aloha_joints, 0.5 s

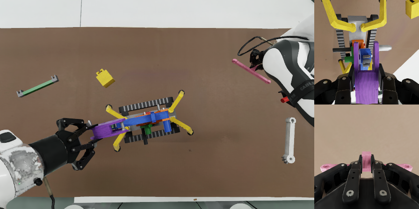R joints 0 34 -4 -85 3 119 30, 706 -434 64, 0 0 -100, -56 -83 0, 18. L joints -4 -34 -20 -144 -41 134 -100, 435 179 268, 30 -44 -85, 94 29 18, 38. Camera 462 0 748, 11 0 -99, 0 -100 0
[-0.078, -0.598, -0.346, -2.516, -0.719, 2.331, -1.754, 0.43, 0.004, 0.598, -0.078, -1.477, 0.054, 2.069, 0.531, 0.21]

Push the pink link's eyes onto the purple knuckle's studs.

[-0.090, -0.594, -0.365, -2.547, -0.747, 2.397, -1.741, 0.01, 0.004, 0.598, -0.078, -1.477, 0.054, 2.069, 0.531, 0.00]
